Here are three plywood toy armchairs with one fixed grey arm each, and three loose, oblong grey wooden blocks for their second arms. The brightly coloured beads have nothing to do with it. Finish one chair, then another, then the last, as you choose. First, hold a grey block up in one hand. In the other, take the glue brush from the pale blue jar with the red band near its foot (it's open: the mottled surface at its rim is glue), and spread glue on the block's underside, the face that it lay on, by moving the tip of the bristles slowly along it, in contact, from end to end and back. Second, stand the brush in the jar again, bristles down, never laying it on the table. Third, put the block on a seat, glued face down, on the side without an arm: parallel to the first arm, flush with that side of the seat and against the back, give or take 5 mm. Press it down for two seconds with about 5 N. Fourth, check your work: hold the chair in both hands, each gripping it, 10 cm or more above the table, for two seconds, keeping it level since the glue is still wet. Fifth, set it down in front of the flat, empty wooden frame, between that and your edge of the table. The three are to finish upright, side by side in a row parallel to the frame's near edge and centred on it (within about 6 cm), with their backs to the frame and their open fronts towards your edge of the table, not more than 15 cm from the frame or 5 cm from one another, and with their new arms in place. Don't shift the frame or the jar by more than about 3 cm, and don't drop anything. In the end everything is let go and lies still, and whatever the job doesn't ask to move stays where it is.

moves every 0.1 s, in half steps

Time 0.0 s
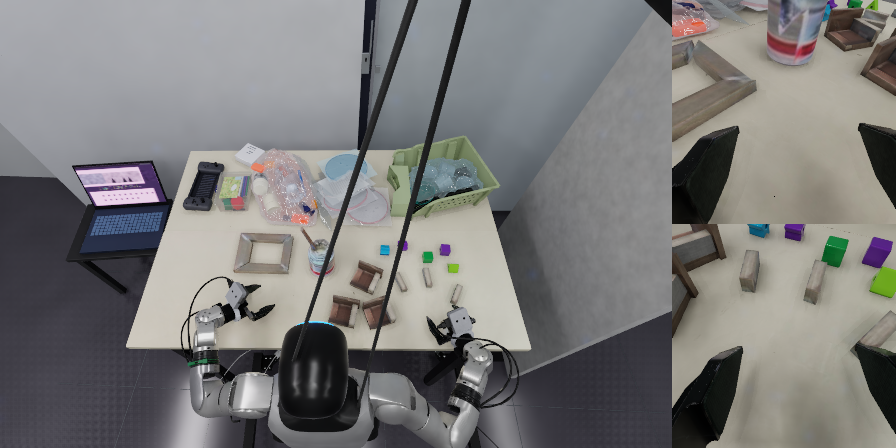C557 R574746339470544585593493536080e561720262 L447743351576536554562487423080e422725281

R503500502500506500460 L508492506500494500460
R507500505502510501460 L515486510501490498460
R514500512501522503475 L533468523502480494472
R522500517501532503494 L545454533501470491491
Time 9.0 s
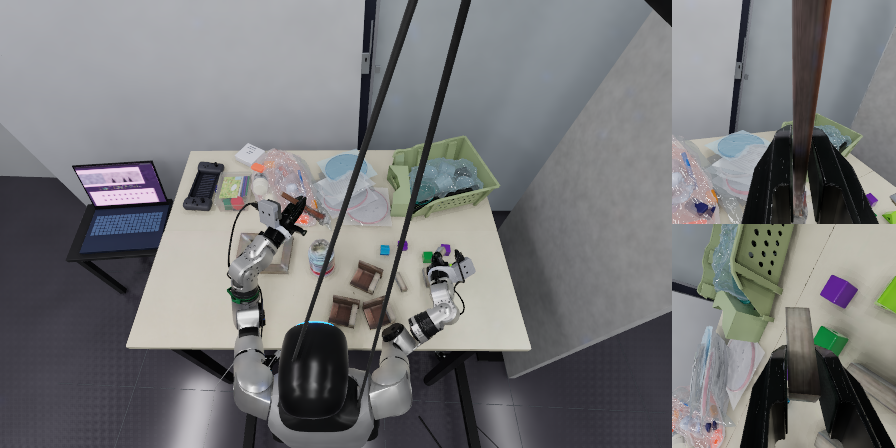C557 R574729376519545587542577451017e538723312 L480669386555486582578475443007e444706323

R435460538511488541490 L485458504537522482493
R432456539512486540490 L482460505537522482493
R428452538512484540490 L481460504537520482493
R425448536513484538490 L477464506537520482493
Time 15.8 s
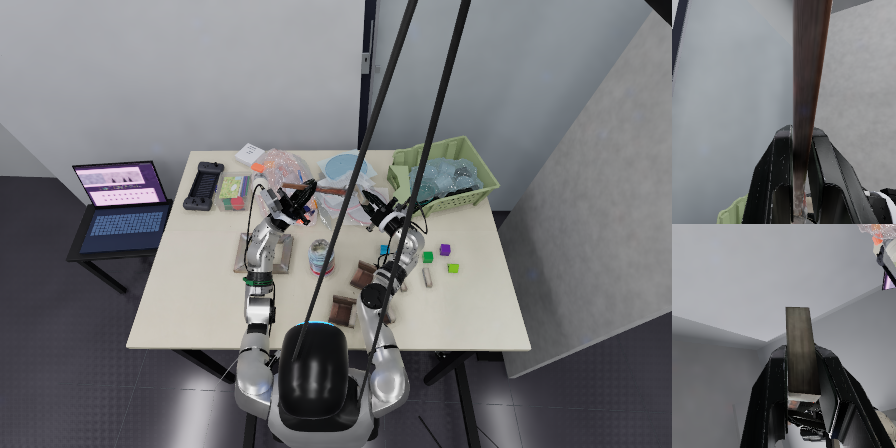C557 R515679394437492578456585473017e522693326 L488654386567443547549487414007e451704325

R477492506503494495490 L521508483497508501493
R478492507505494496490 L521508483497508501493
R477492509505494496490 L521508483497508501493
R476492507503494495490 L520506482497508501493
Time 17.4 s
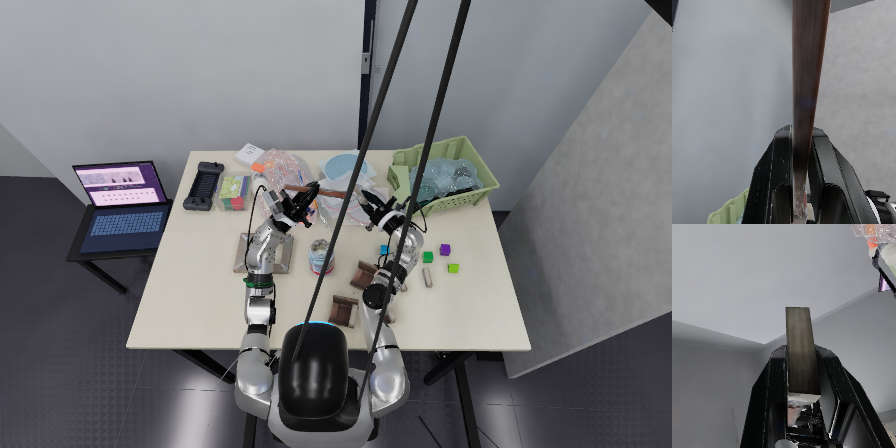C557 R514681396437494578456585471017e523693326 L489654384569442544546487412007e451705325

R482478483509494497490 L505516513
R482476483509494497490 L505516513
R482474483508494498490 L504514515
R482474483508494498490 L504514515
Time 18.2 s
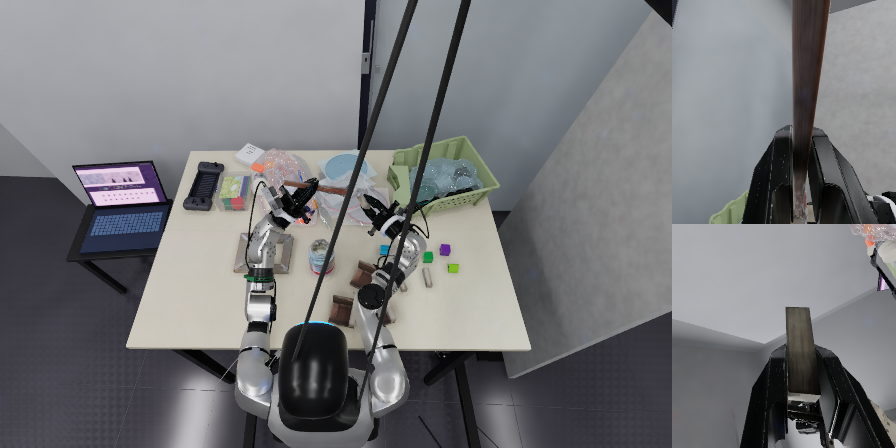C557 R516680392438494578456585471017e519693326 L489654387569442543545487412007e452701326

R484476484509494497490 L504516515
R484474484509494497490 L504516515
R484474484509494497490 L498512513
R484476484509494497490 L494510513
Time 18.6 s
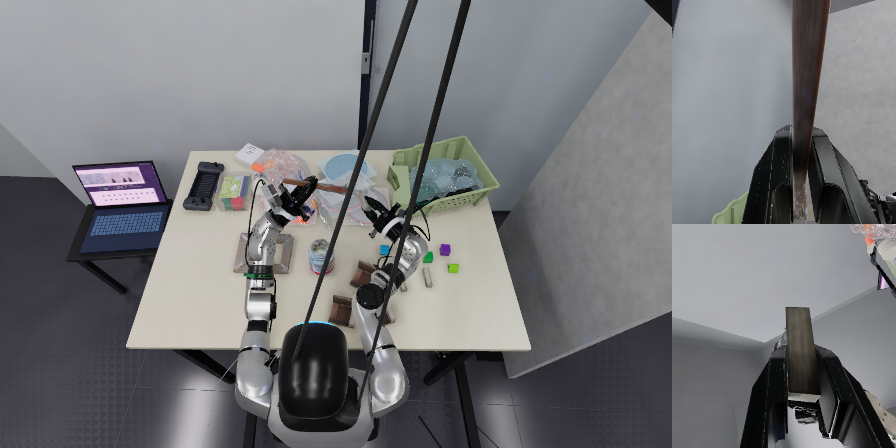C557 R516680390437494577456585471017e518692326 L488655389569442544545487412007e452699326

R482476488509494497490 L482502509
R484476492507496497490 L471496504495498504493
R486482495505496496490 L466496496489492505493
R491486496504496498490 L472498491485488507493
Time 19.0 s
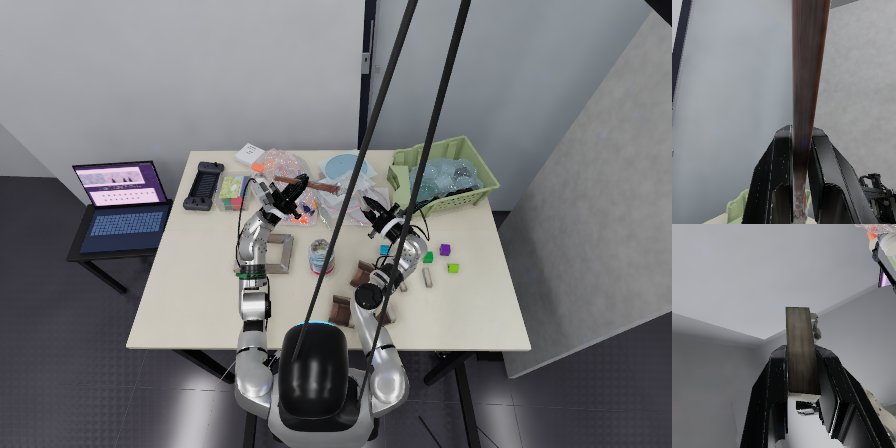C557 R515679389436493577457586472017e518692326 L482655390569447550550484415007e449699326

R489486498505496496490 L486512488478486511493
R492486497507498497490 L495520489475482515493
R492484497507498497490 L502530489472478517493
R492486497507498497490 L504532491470476516493
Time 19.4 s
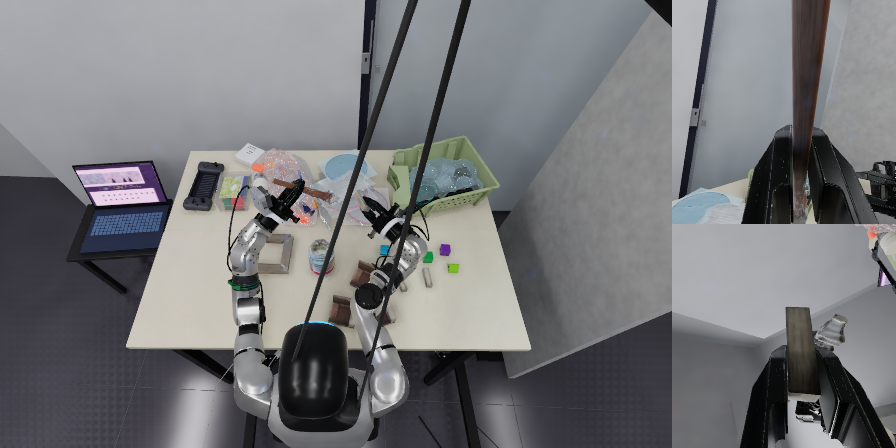C557 R515679389436493576457586472017e518692326 L480659390565463567563477426007e445703324

R491486499 L504536491469476517493
R491486499e497486501 L502536494470478516493
R491488499e497486501 L501528496478486511493
R489490498 L499526497482488509493
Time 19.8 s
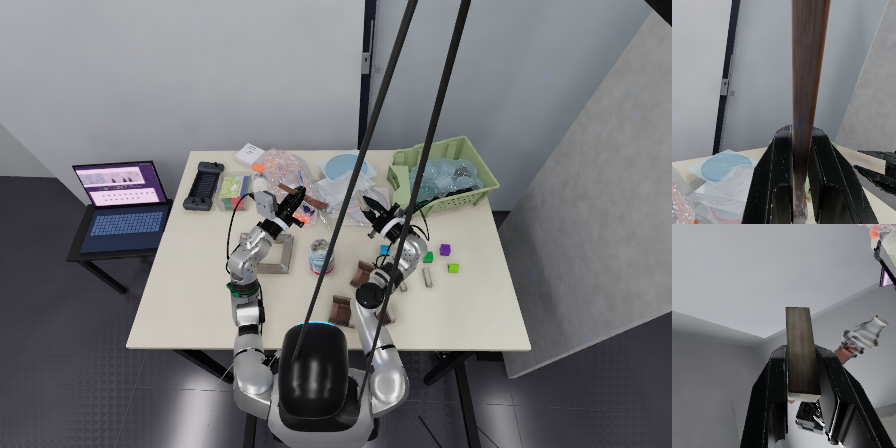C557 R515679389436492577457586473017e518691326 L480664389558480579575473439007e445703324

R489488498 L502520497483488508493
R491486496 L503520495483488508493
R489486498 L506520495485490507493
R489486498503498495490 L503522495485490507493
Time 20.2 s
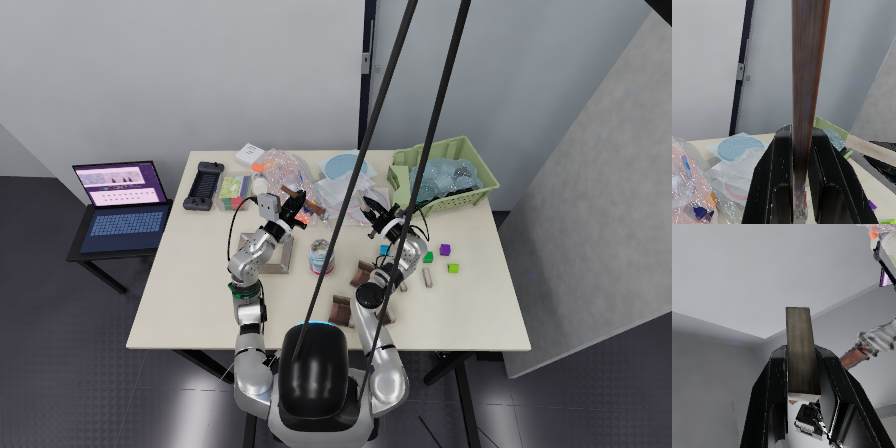C557 R515679389436492577456586473017e518690326 L480667388551491585581472448007e446702324

R489486498503496495490 L502520497483490508493
R489486498503496495490 L502516497487492505493
R489486498505496496490 L504514498491496503493
R489486498 L506510499
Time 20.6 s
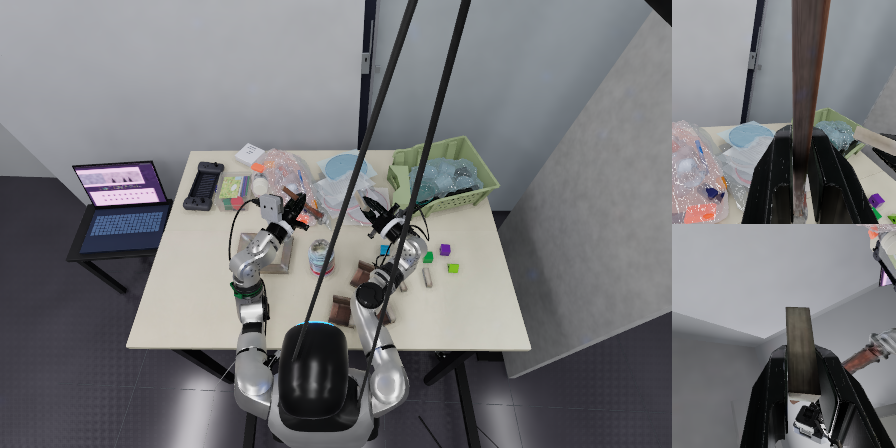C557 R515679389436492577457586472017e518690326 L479669388547498588585472455007e448701325

R489486498 L506506499
R492486497 L506504499
R492486497 L506504499
R491486499 L506504499
R491486499 L506504499
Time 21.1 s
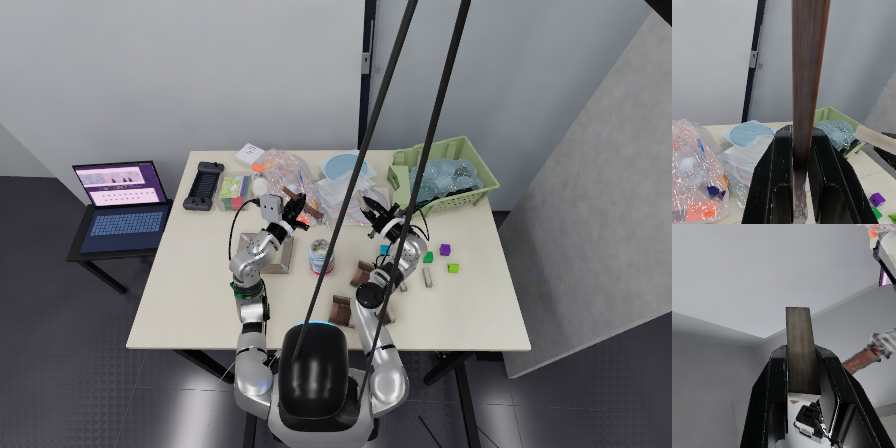C557 R515679389436492576457586472017e518690326 L480669388547498588585472455007e448701325

R492486497 L506504499
R492488497 L504504501
R492488497 L504504501
R492488497 L504504501
R492488497 L504504501
R491486499 L504504501
R491486499 L503502499
R492488497
R492488497
R492488497
R491488499
R504494498505502493490 L500506500496498502493
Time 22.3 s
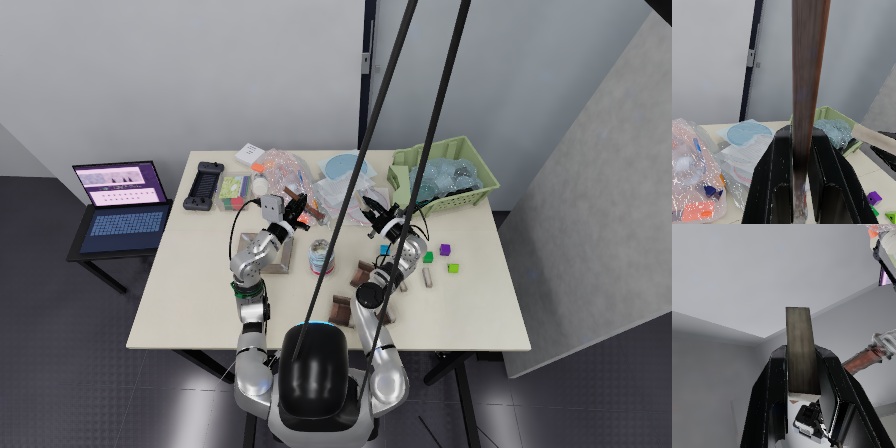C557 R515679389436492576457586473017e518690326 L480669388547499588584472454007e448701325

R519502496504506491490 L500512500492494504493
R544516496503514485490 L499518497484488509493
R562526494502522479490 L498522496480484511493
R555522494504520481490 L498520496483484510493
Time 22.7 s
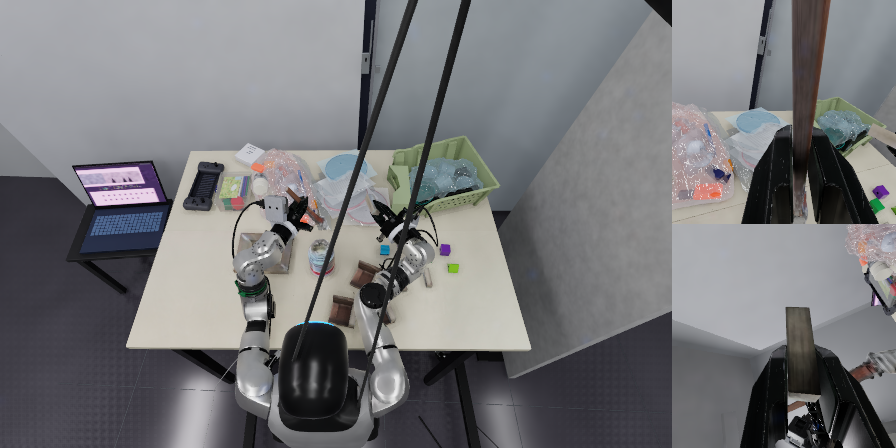C557 R522682389442496581460588475017e520692326 L481671387542507590588472461007e451700326

R555522494504518481490 L494526498482484512493
R562526494502520479490 L494526498481482514493
R565526494503522478490 L495528497479484513493e511486502
R565526494503522478490 L495530497483486510493e499496502
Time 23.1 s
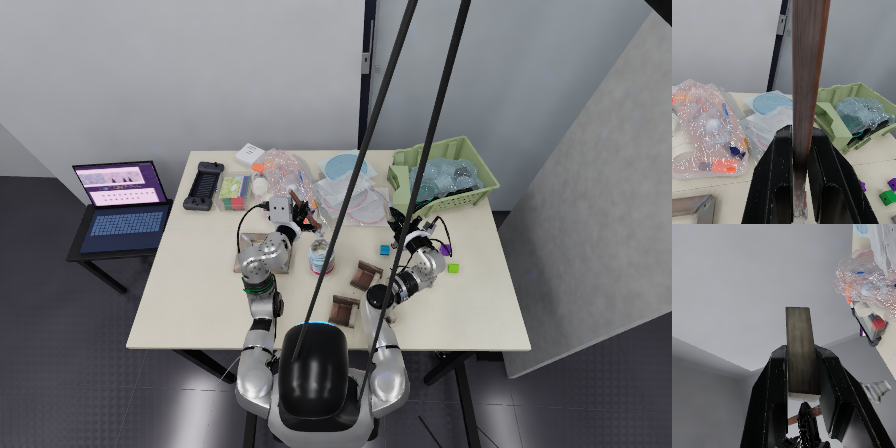C557 R535689388455503589468593480017e525695326 L480676387531521593593475475007e456698327

R567526495504522476490 L498530496487490508493
R561524496503520478490 L504526498491494506493
R559524492504520473490 L500534500494496505493
R563524490504522469490 L500540500497498505493
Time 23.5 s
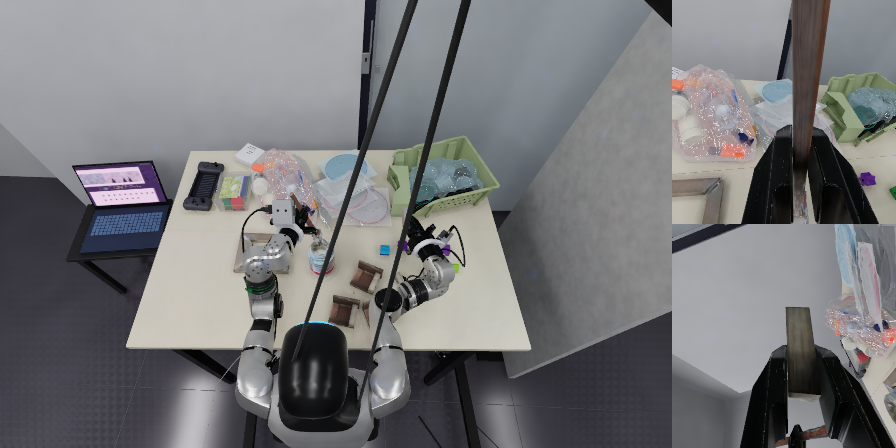C557 R546695387466506594475596485017e529699325 L479680386527527593595476480007e456699327

R542512492502516475490e521536487 L501526498e479520495
R533506491504514473490e515536489 L503522499e475518495
R533496486509514470490 L504530498
R535494480510516461490 L506548499
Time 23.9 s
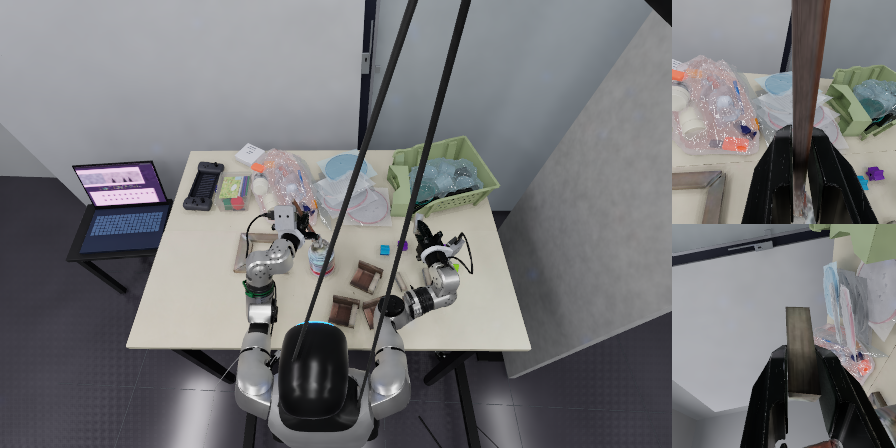C557 R555699384480510597491599488017e533707323 L480687386526528592595477480007e452705325

R535494478509518458490 L503554499
R526494476508516457490 L499564502
R520494475508514457490e511544476 L501570503
R508492484506508470490e510540478 L501544503
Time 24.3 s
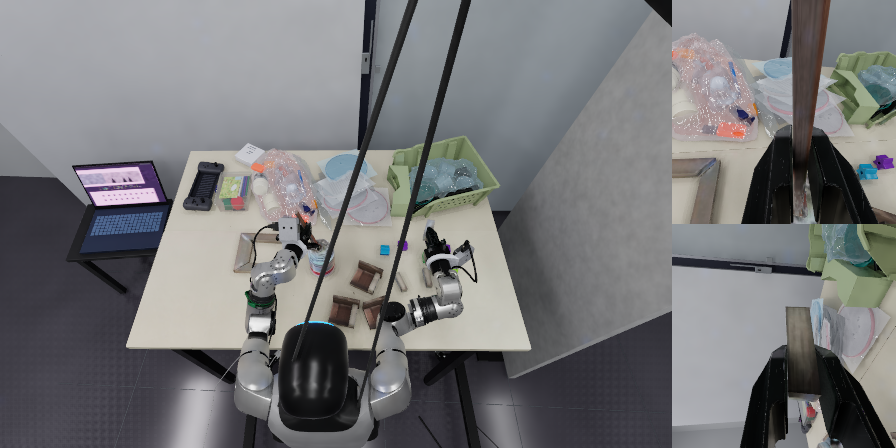C557 R562701379493512599514598489017e535712320 L480700386527529592595476480007e450714321

R501482484509506470490 L503542502
R501474481512508465490 L505556503
R501484484508506471490 L501546503
R501490481504508469490e511530476 L504538505
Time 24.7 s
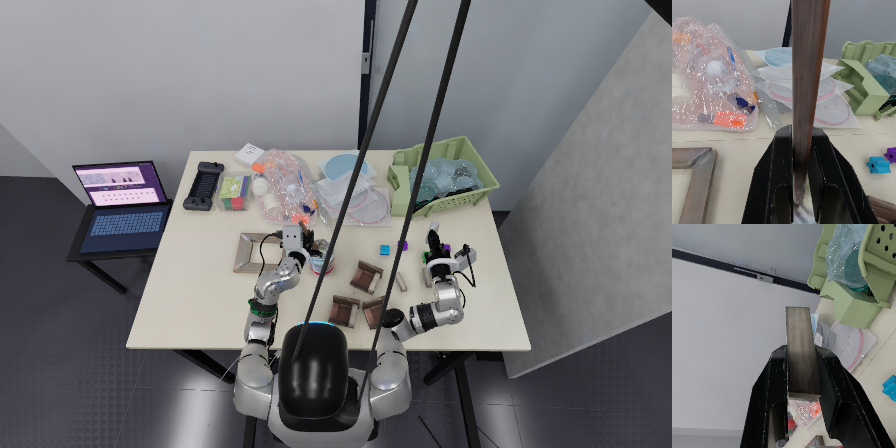C557 R563699376500509600530595492017e536717317 L481710386527529592595476480007e449720317

R501488477506508463490e517536468 L507546505
R500480471510508456490 L502550504
R496472473512506455490 L502534504
R498486472507508454490 L501514503502498501531
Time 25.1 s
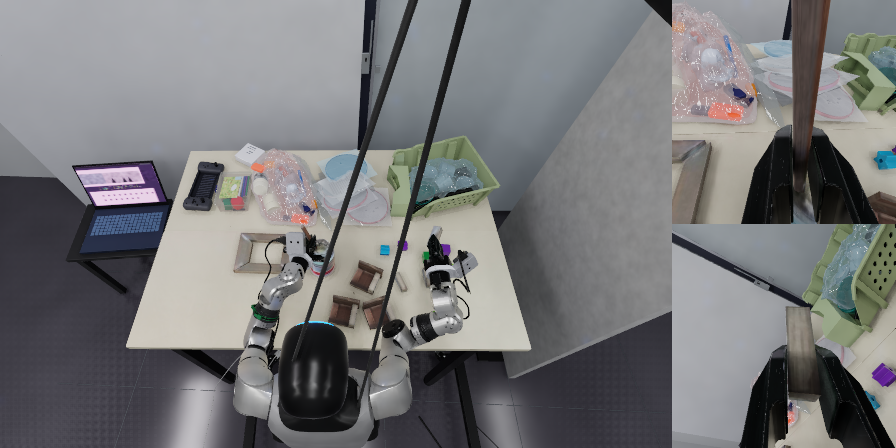C557 R564698372506504600551586493017e539722311 L482717387526528592595477480011e448724314

R497492469506508456490e522534454 L499506502502498501531
R491498467506506456490e524538446 L493498485502498501523
R485496468507502458490 L488490472
R479496471507498461490 L483482447
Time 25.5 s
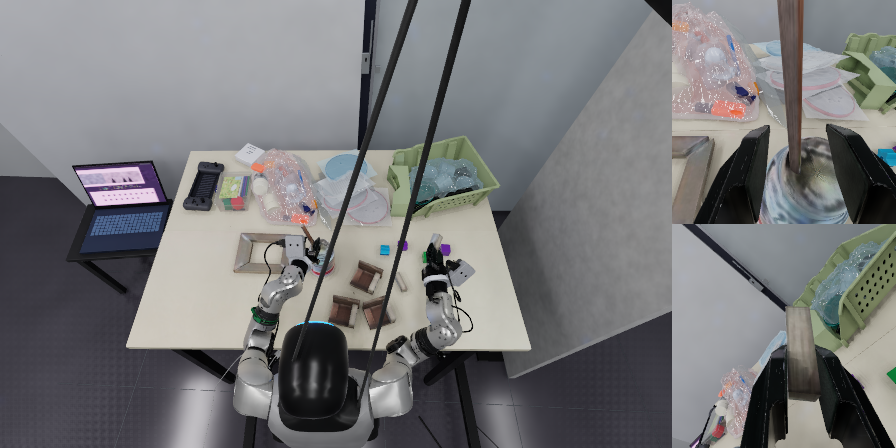C557 R563699367510501600569572493017e542728304 L482717385525528593595477481038e448725313

R480504472504498462490 L479478432
R486506478502498472490 L481482443
R480516476500496471490e512520450 L486488454
R470526472500492468490e511522437 L488498460
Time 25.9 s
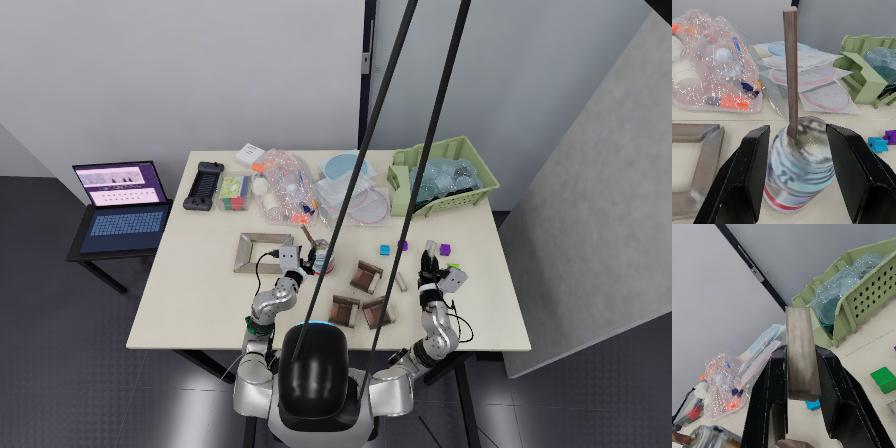C557 R560701363507499600581558495017e543731297 L479713375525527593595477481038e447727309

R457536468498486464490 L492502473
R448536469498482464490 L497502486
R464526478497488476490 L498504496
R464528478497488476490 L497506498
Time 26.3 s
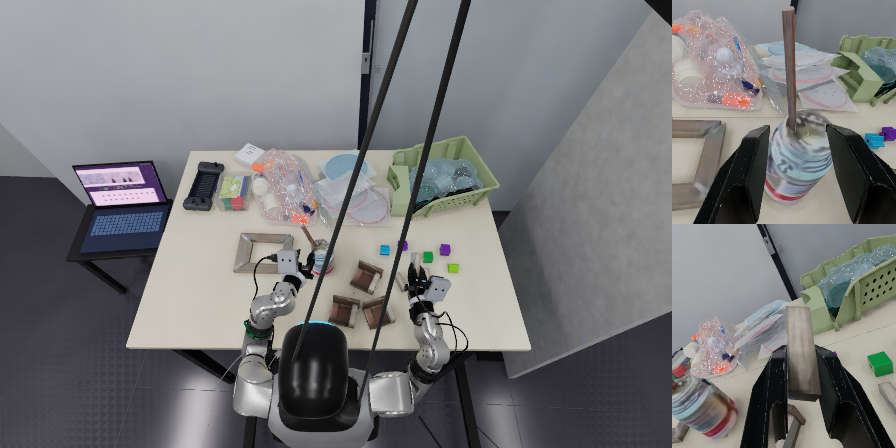C557 R551709358495502600592540504017e544735284 L478713372526526593595477480038e446728308

R459538475495486475490 L497506498
R464540478494486477490 L497506498
R461534478496486478490 L497506498
R456540475494484474490 L497506498
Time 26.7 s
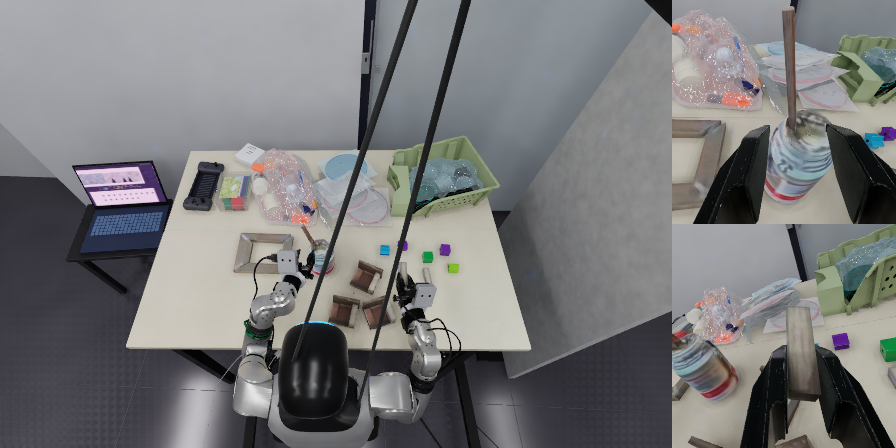C557 R543717354485509598595528512017e544736276 L478713372526527593595477480038e446728308

R464536475495488475490e512490443 L497506498
R462536474495486475490e514486444 L498504499
R456540472495484475490
R464534475495488479490
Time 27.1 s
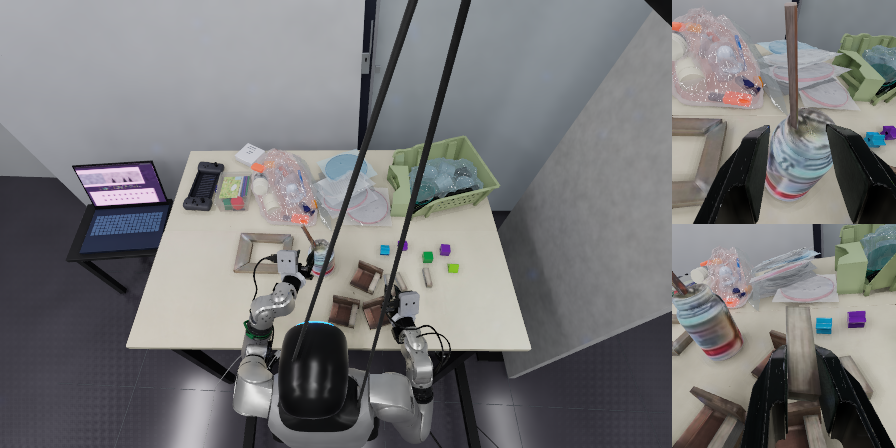C557 R536724350477516596597517520017e545734267 L478713372525527593595477481038e446729308

R467536470493488478490
R467542463489488478490
R472538464487490479490
R478530465490494483490e515478467
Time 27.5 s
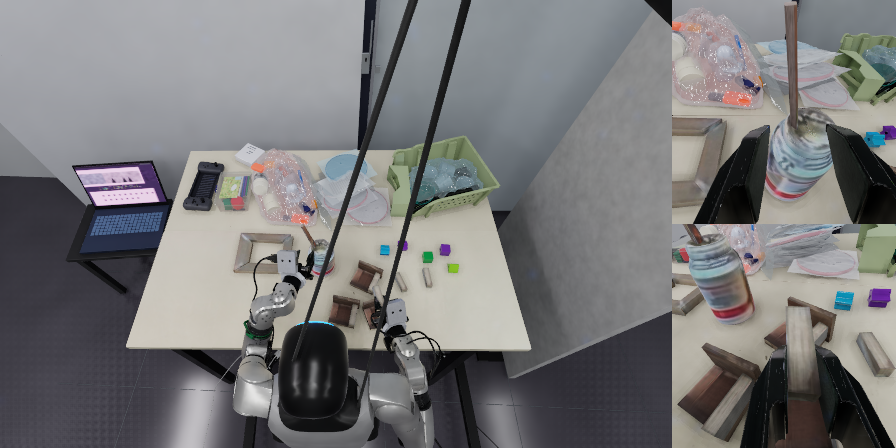C557 R528732344471527592596507529017e546732261 L478714372525527593595477481038e446729308

R486528467490498486490e517476468
R490524469491500489490
R493514476493502493490
R497512479493502493490
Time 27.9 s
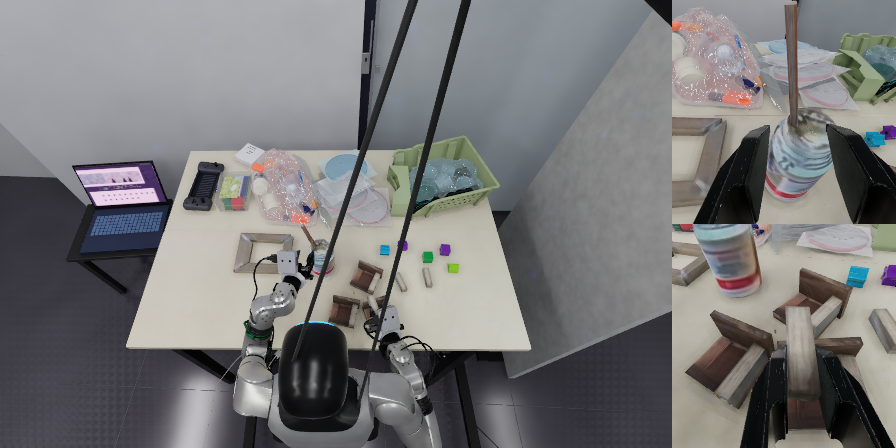C557 R526738339471536589595503530017e549728257 L478714372525527593595477481038e446729308

R498504482496500495490
R496496485
R497496486499500497490
R497496486e526474494
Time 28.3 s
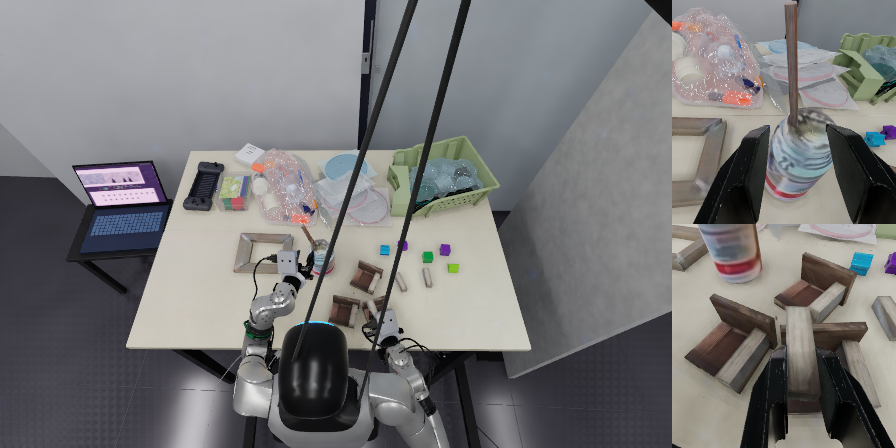C557 R525740337472539588595501530017e552726256 L478714372525527593595477481038e446729308

R494498484497500498490
R496498485
R498494489
R502490494
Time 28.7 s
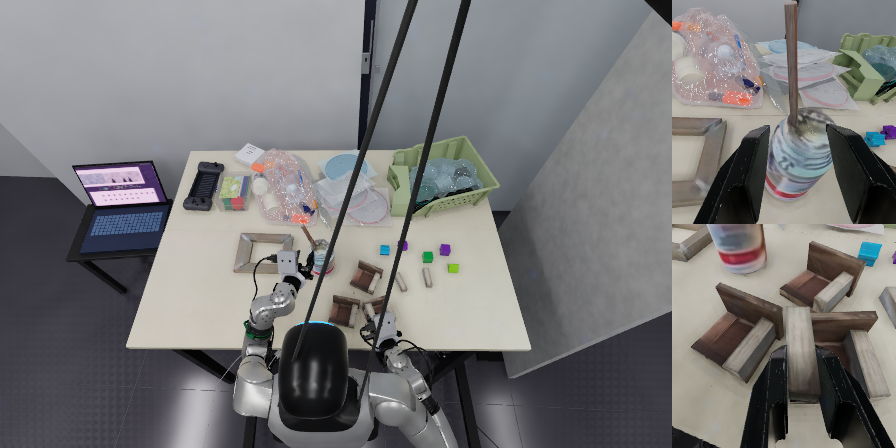C557 R524741335471542586595502531017e555723255 L478714372525527593595477481038e446729308

R504488498
R504488498
R504488498
R504490498
R504490498
R504490498
R504490498
R505490496
R505490496
R504488498
R504488498
R504488498
R504490498
R504488498
R504488498
R504488498
R504488498
R504488498
R506496499504504498490
R506502499505504496490
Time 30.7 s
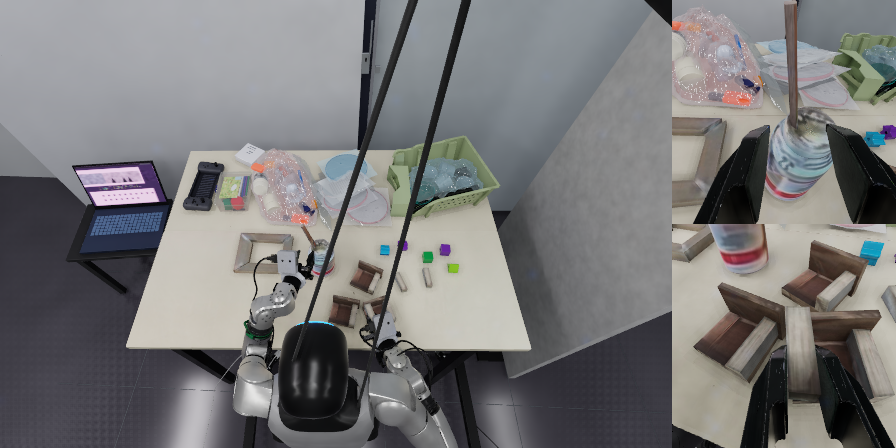C557 R523741335471541586595502531017e555723255 L478714372525527593595477481038e446729308

R507522500505504496490
R511538502505506496490e497496491
R511530502504504498490e502496494
R508526503
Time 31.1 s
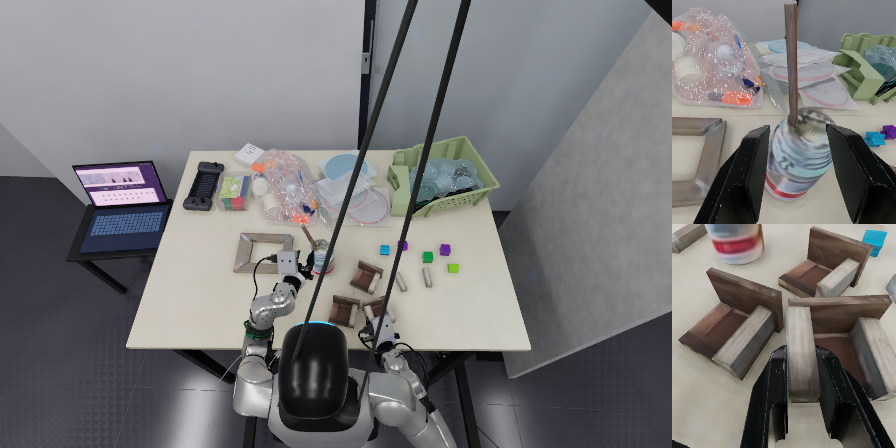C557 R524747335473540587596501529017e555723255 L478714372525527593595477481038e446729308

R508524503
R507520505
R506516502498502496490
R507514500496504495490
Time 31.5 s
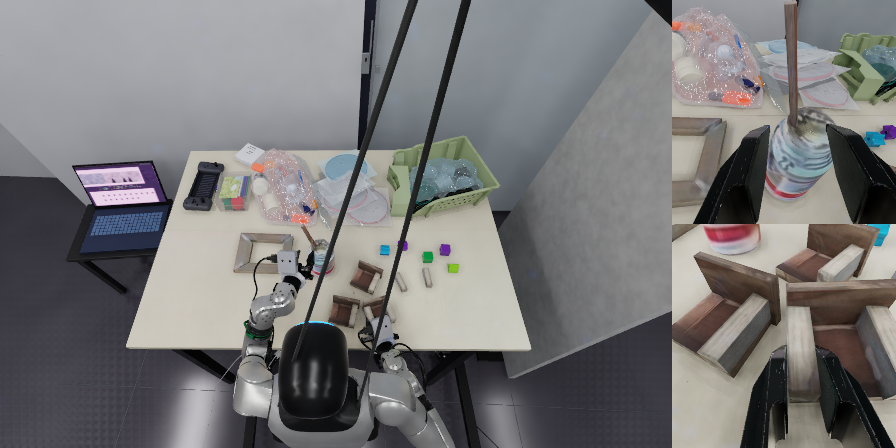C557 R523751336473541587596501529017e554724256 L478714372525527593595477481038e446729308

R508514496495504497490
R511514495493504495490
R512512493492504494490
R513516492489504495490
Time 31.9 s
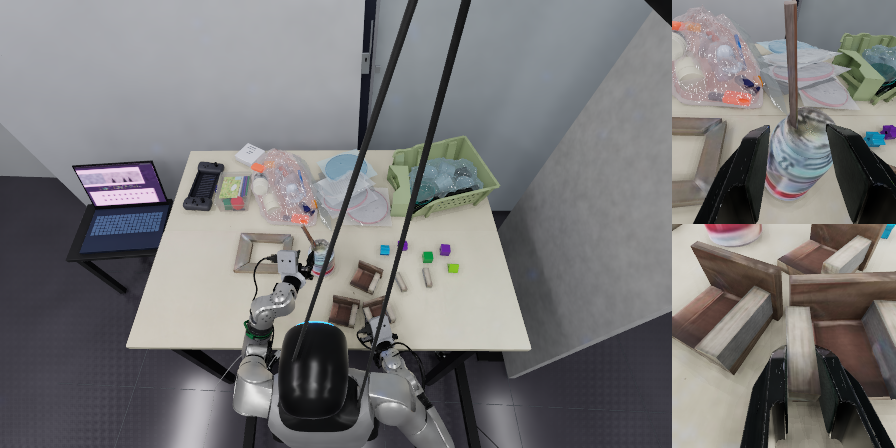C557 R523753336473543586595501530017e554725256 L478714372525527593595477481038e446729308

R512518489491504496490
R514518490491504496490
R514516490491504496490e508492498
R514516490491504496490e508492498
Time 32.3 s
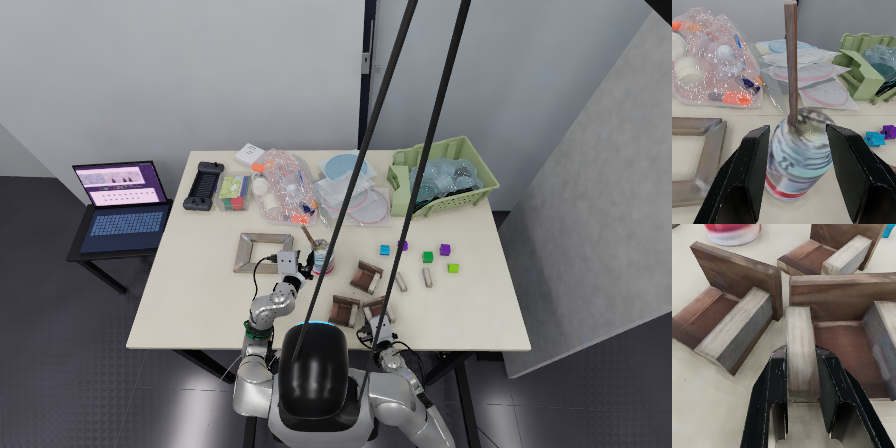C557 R523753337473544586595501530017e554724257 L478714372525527593595477481038e446729308

R513516487492504494490
R512516489493504495490
R512516489493504495490
R512516489493502495490
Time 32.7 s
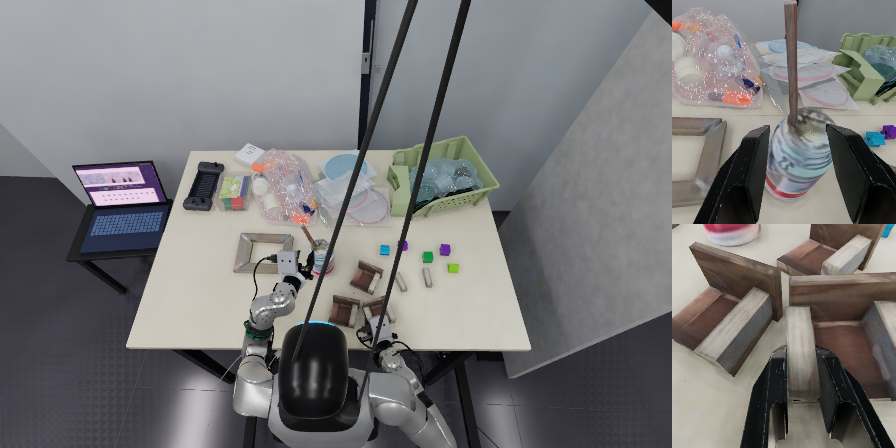C557 R523753337473544586596501529017e555724257 L478714372525527593595477481038e446729308

R512516489493502495490
R515516489493502495490
R515516489492504494490
R515516489492504494490
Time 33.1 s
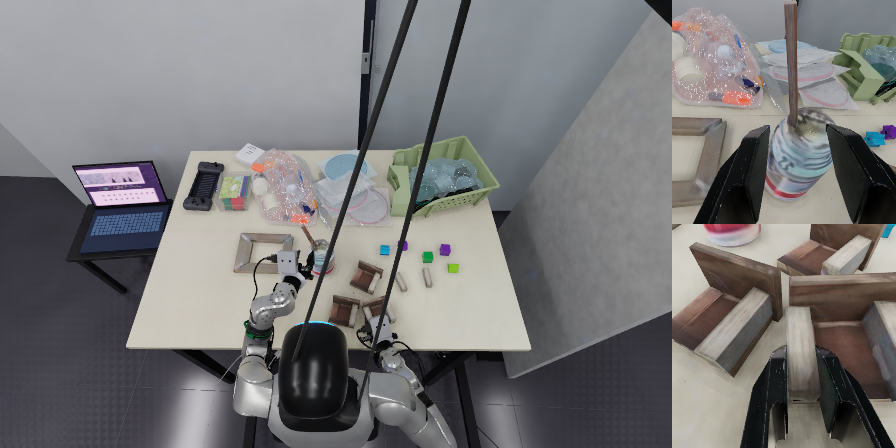C557 R523753337473544586596501529017e555724257 L478714372525527593595477481038e446729308

R515516489492504494490
R513514487493504495490
R513516487493504495490
R512514489493502495490
R513516487491502496490
R513516487491504496490
R515516489492504494490
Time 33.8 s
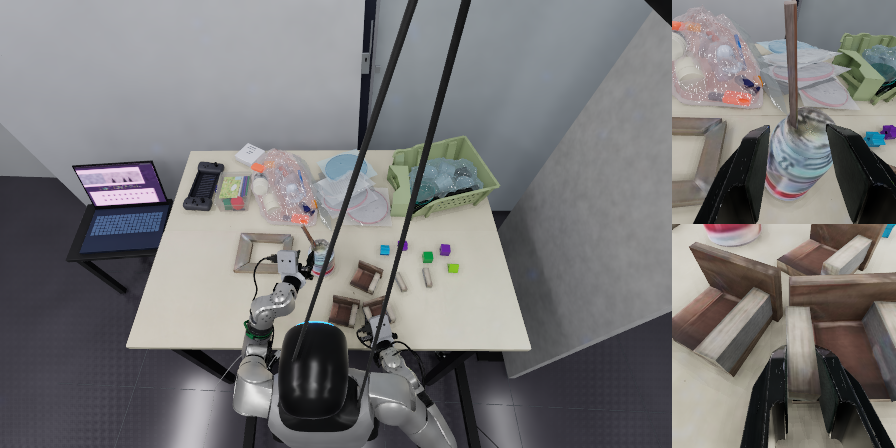C557 R523753337473544586596501530017e555724258 L478714372525527593595477481038e446729308

R515516489493504495490
R513516487493504495490
R512516489493504495490
R513516487492504494490
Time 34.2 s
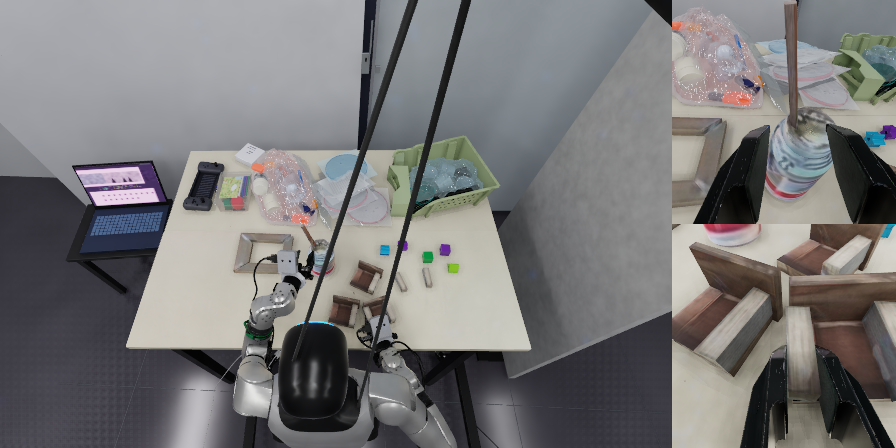C557 R523753337473544586596501529017e555724257 L478714372525527593595477481038e446729308

R513516487491502496490
R512516489492502497490
R515516489493504495490
R515516489493504495490
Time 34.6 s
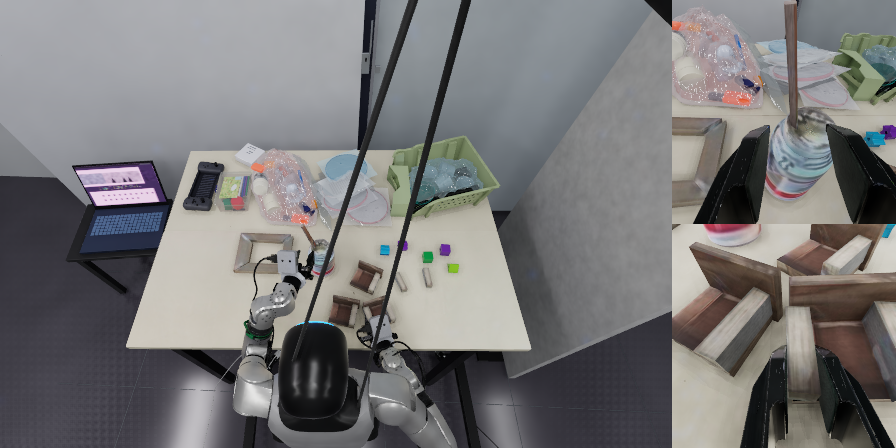C557 R523753337473544586596501530017e555724258 L478714372525527593595477481038e446729308

R515516489492504494490
R513516487492504494490
R513516487492504494490
R512514489493504495490
R512516489493504495490
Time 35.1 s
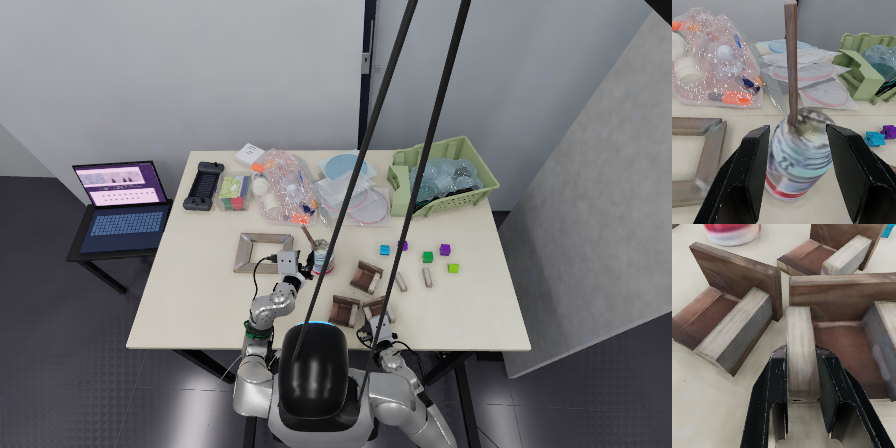C557 R523753337473544586596501529017e555724258 L478714372525527593595477481038e446729308

R512516489493504495490
R512516489493502495490
R513516487492502497490
R513508492498502499490
R512502496504504498490
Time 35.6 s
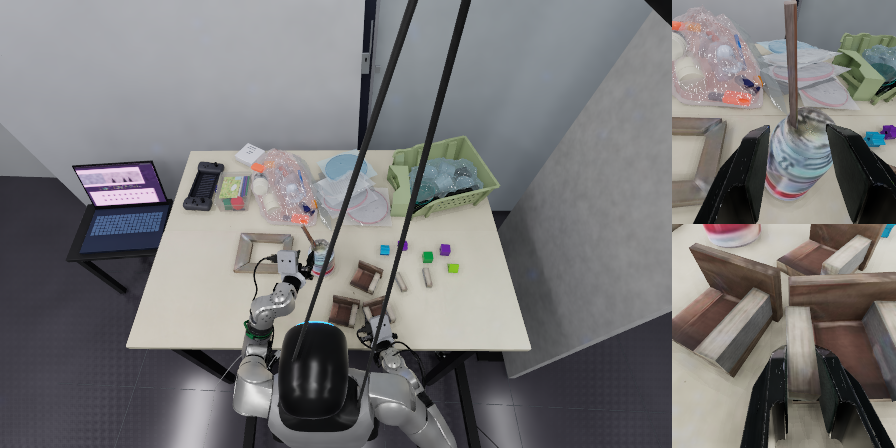C557 R523753337473543586596502529017e555724257 L478714372525527593595477481038e446729308

R510498500507504497490
R509494501508504498490
R510494500506502499517 L506502492501504503500
R510496500504502498517 L513502485502510504500
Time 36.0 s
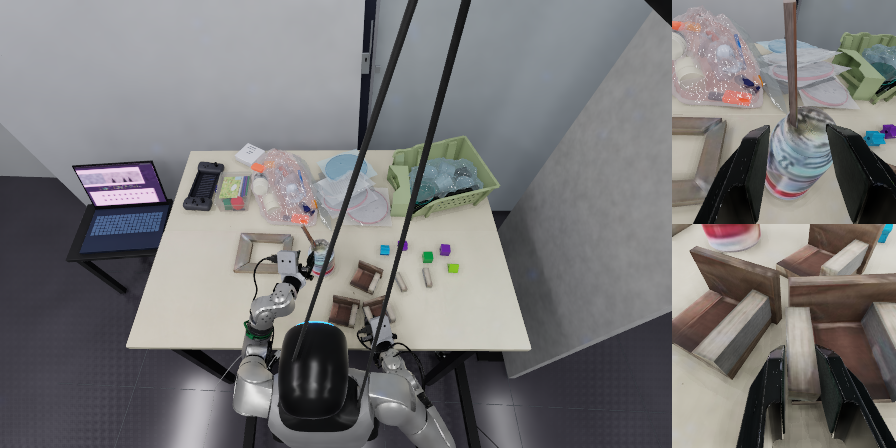C557 R523753337473541587596501529025e555724256 L478714371526527593595478480038e446729307

R512482493504502498513 L529504469503522509500
R513470487 L541506458504532512500
R515452486501494496500 L551508447504538515500
R515444489498488492500 L556510443504540515500
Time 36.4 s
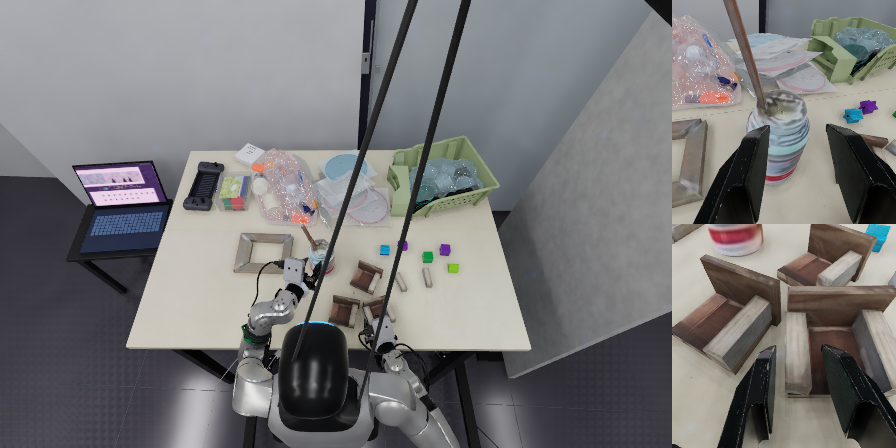C557 R524749335472541587595499531032e556722255 L484715366538527588592484465038e444729306

R514450497495478489500 L558510440506542516500
R511462505495472489500 L557512437506542516500
R511476515493468485500 L553512440506540516500
R511480520494466484500e545452550 L551512443504540515500
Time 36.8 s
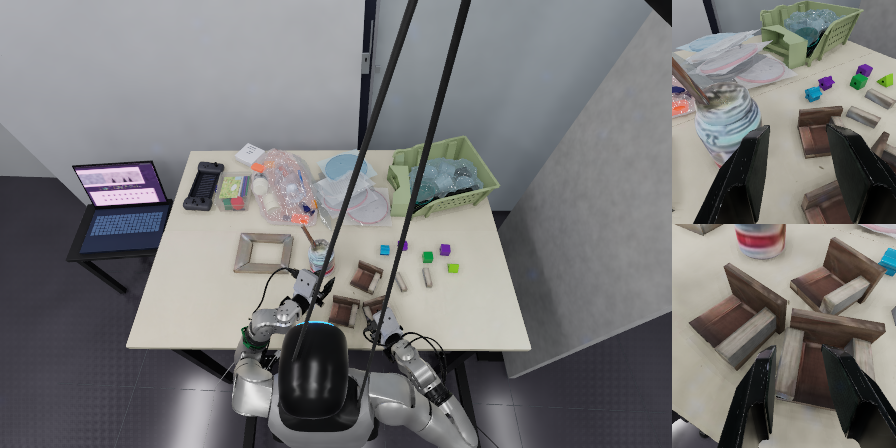C557 R525742337458547578586493551032e564715262 L495717354558529576580495441038e442729305

R514488522491464482500e541450557 L537510457502530511500e481486506
R513490523491464484500 L526506469502522508500e483486508
R511488527493464485500 L516500484501512503500
R513492523491462484500 L509498494
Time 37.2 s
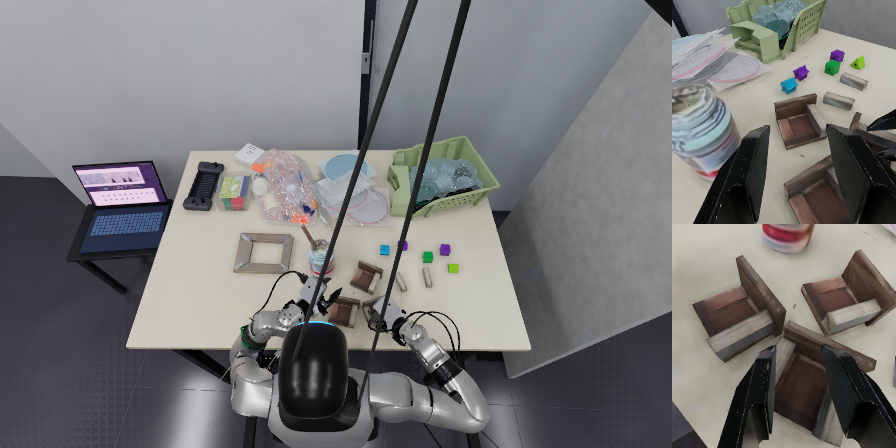C557 R525741341446556562569488571032e570707273 L499718349565531569572500431038e440727306

R514494522490462483500
R516496523491462482500
R515496525492462480500 L496498502
R516498523491462482500 L496498502
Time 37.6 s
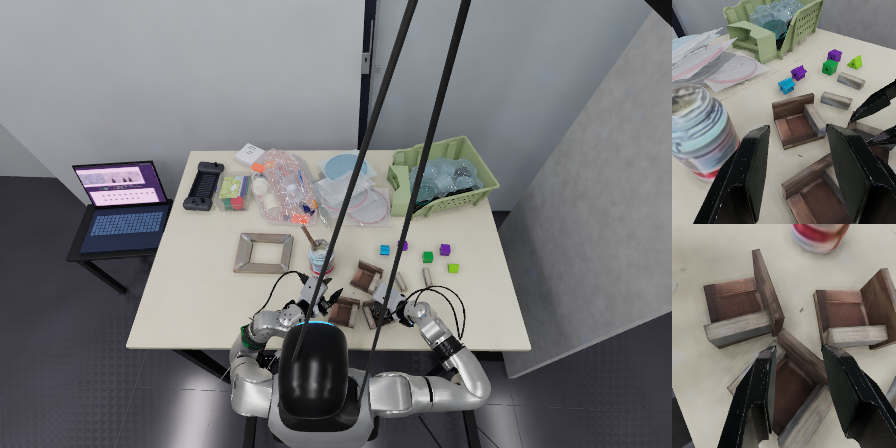C557 R525739345437565543547488587032e571703284 L500718349566531568572500430038e440727306

R519498522491462482500
R520498524491464482500
R520498524492464480500
R521498522492462480500
